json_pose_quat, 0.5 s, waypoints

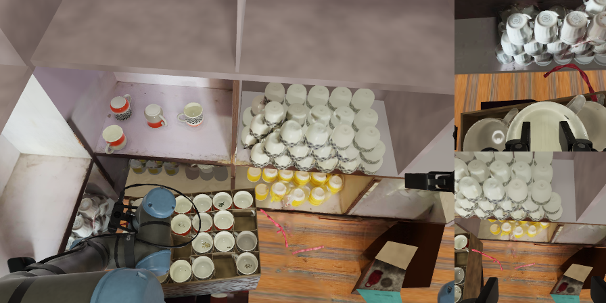R 372 -372 431, 48 -1 -88, -1 -100 1, 88. L 374 320 6, -2 45 -89, 100 -8 -6, 31. Camera 79 26 1027, 51 0 -86, 0 -100 0
{"right": {"position": [0.372, -0.372, 0.431], "rotation": [0.006, 0.969, -0.005, 0.246], "gripper": 0.088}, "left": {"position": [0.374, 0.320, 0.006], "rotation": [0.180, -0.718, -0.655, -0.149], "gripper": 0.031}}

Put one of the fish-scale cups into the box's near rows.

{"left": {"position": [0.371, 0.321, 0.000], "rotation": [0.182, -0.715, -0.659, -0.147], "gripper": 0.060}}
